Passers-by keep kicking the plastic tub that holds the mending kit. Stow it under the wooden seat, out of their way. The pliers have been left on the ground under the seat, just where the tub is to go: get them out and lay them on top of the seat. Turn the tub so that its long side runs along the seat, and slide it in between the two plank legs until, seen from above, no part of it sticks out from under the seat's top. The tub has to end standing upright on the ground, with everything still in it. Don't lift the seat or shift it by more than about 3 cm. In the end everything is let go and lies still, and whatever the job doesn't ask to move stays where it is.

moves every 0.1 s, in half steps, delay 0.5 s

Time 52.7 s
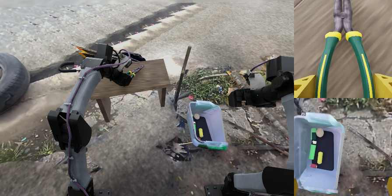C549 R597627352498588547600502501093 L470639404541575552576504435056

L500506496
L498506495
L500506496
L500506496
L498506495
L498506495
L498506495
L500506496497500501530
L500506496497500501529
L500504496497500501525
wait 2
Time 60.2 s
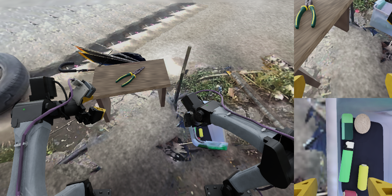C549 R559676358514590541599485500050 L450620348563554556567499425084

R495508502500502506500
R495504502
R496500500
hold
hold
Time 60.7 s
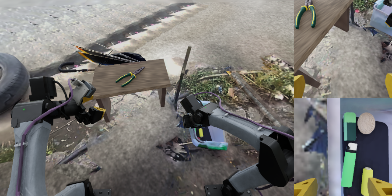C549 R559679359513590542599486499050 L450620348563554556567499425084

hold
hold
hold
hold
hold
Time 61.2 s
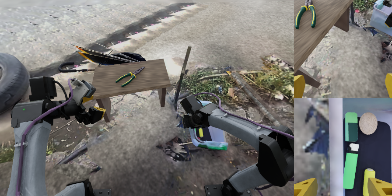C549 R558680359512590542599487499050 L450620348563554556567499425084

hold
R501500503501500498460
R501500503501500498460
R501498503500500500469
R501500503500500500489
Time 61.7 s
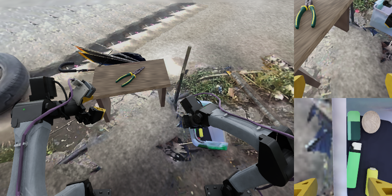C549 R558680359511590541599488499050 L450620348563554556567499425084

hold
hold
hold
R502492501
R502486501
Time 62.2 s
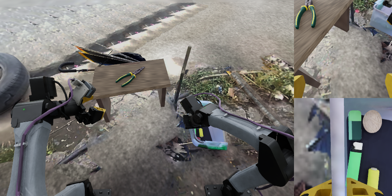C549 R558680359510591541599489499004 L450620348563554556567499425084

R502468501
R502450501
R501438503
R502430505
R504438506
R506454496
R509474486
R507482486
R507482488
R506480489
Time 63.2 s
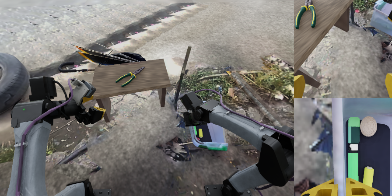C549 R557674360510590542599489499003 L450620348563554556567499425084

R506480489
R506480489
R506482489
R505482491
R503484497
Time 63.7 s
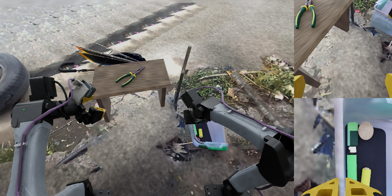C549 R557672360511590542599489499002 L450620348563554556567499425084

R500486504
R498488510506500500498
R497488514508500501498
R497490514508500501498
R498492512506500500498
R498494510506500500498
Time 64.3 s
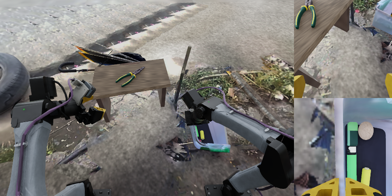C549 R558672357511592539599488500002 L450620348563554556567499425084

R498496510506500500498
R498498510
R499498508
R500500504
hold
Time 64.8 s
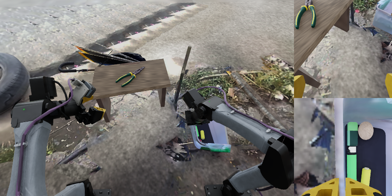C549 R558671357511591539599488500002 L450620348563554556567499425084

hold
hold
hold
R501502498
R501504498
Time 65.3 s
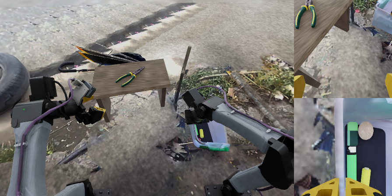C549 R557670359510591541599489499002 L450620348563554556567499425084

R501504498
R501510498
R501516498
R501522498
R502530494
R503528493496500499533
R503524493496500499533
R500518494496500499522
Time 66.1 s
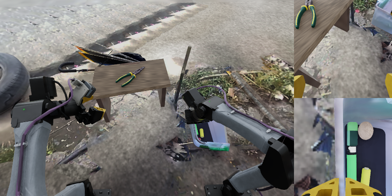C549 R558670359511590542599489499002 L450620348563554556567499425084

R500522489493498502500
R499524485491498501500
R499526485489498502500
R498530482489498502500
R497530484490500503500
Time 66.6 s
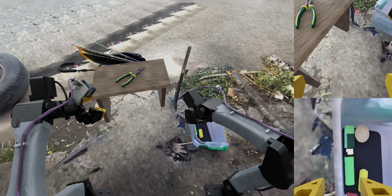C549 R558671361512589545599488498034 L450620348563554556567499425084

R497536484492498504500
R494536487494498504500
R493532489496498505500
R492524493497498507500
R491520495497500507500
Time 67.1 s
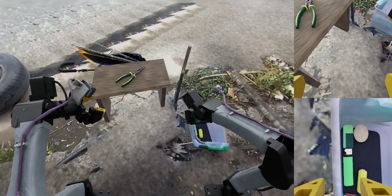C549 R559672360513589544599487498034 L450620348563554556567499425084

R491520495497500507500
R492522493497498507500
R492520493496498505500
R492514493496498505500
R491508496498498506500
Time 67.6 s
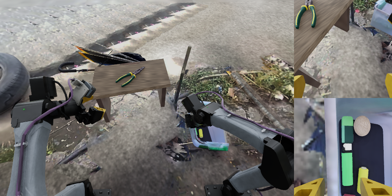C549 R560677358514590542599486499034 L450620348563554556567499425084

R491508496498500506500
R491508495496500505500
R494506493496500505500
R496506494496500505500
R496506494
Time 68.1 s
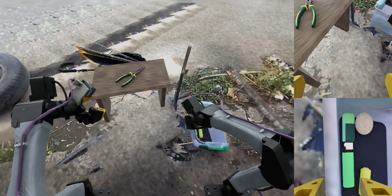C549 R560680358513589543599486499034 L450620348563554556567499425084

R497504497
hold
hold
hold
hold
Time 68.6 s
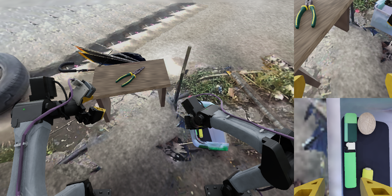C549 R559680357512590542599488499034 L450620348563554556567499425084

R500500500500500500466
R500502500500500500466
R500502500500500500486
hold
hold
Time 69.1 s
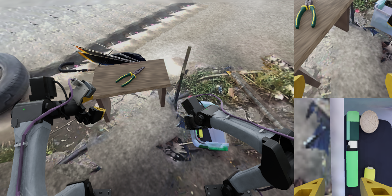C549 R559680357510590542599489500034 L450620348563554556567499425084

hold
R503494499
R503488499
R502470501
R502452501
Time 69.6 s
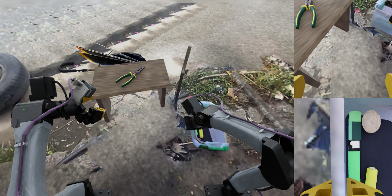C549 R558681357510590542599489500004 L450620348563554556567499425084

R502438501
R502428505
R501432509506502500496
R501440509507502498496
R504452508507502498496
R504458508507502498496
R505462510509502499496
R502460511508502501496
R501460513510502502496
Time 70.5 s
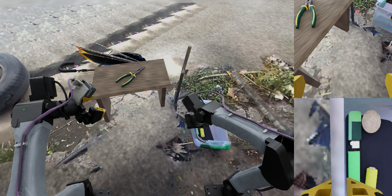C549 R558676356510592539599489500004 L450620348563554556567499425084

R500460513510500502496
R500464513510500502496
R503476510507500498496
R505490504
R506500500
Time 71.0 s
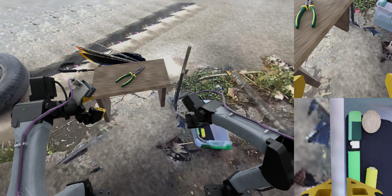C549 R559675355511592537599488500004 L450620348563554556567499425084

R506502500
R506502502
R503502503
hold
hold
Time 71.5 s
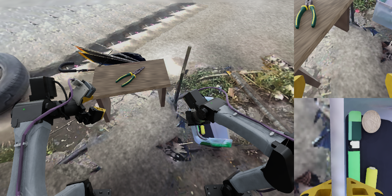C549 R558670357509591541600490500004 L450620348563554556567499425084

hold
hold
hold
hold
hold
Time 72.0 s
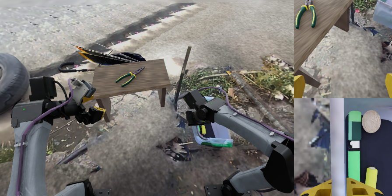C549 R559670357511590541599489499004 L450620348563554556567499425084

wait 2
R496502499500496500496
R493502497500494500496
R481502493500484500496
R472500489499476502496
R458500482499462502496
R445500475499452504496
R437500470500446506496
R432500466500442506496
R430500465497440507496
R426500468497438507496
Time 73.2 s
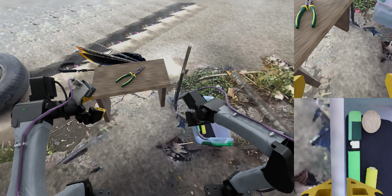C549 R558670357510590541599487503004 L450620348563554556567499425084

R426500470497436507496
R424500469499436508496
R423498471498436510496
R420498474498436510496
R417496475498436512496
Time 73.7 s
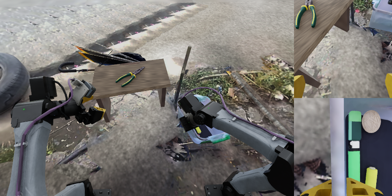C549 R548669353498591542592485536004 L450620348563554556567499425084

R412496478498434512496
R406494484498434512496
R397492489497434514496
R394490492499434515496
R392488492498434516496
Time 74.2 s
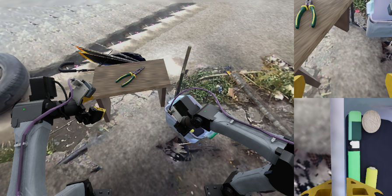C549 R538669348485592537574485566004 L450620348563554556567499425084

R394490492496432516496
R393490494496432516496
R394490492494432515496
R398492487495432513496
R406496484491432512496
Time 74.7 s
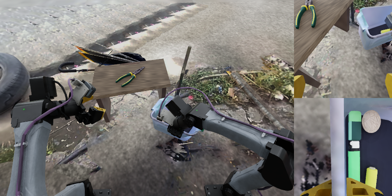C549 R526670346475593528546486588004 L450620348563554556567499425084

R415498483489432511496
R428502482488436510496
R439502481488440510496
R440508490488450510496
R435512503487460512496
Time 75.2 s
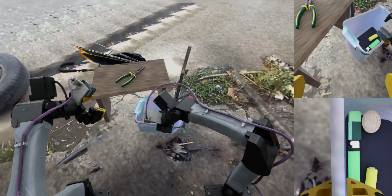C549 R511670349466592519516486598004 L450620348563554556567499425084

R441520516487468512496
R454524519485474511496
R466518511485478511496
R477514511485482511496
R478510507484484513496
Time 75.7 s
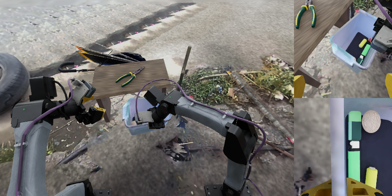C549 R499671352464593507482486597004 L450620348563554556567499425084

R476508502484486513496
R474510495484488513496
R476512489484490513496
R476514489484492515496
R476510489484494515496
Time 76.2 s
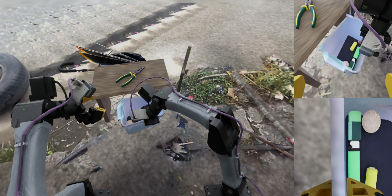C549 R494676359464593502471486595004 L450620348563554556567499425084

R476512491485494516496
R474518495486494514496
R475516493486494514496
R475516493486494514496
R476516491486494514496
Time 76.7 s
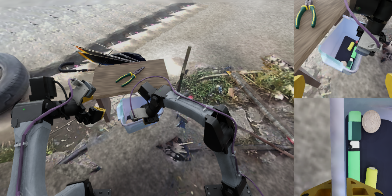C549 R494678361465593501468487594004 L450620348563554556567499425084

R474516490487496512496
R474516490487496512496
R474514490487496512496
R478514490487496512496
R482512487490496509496
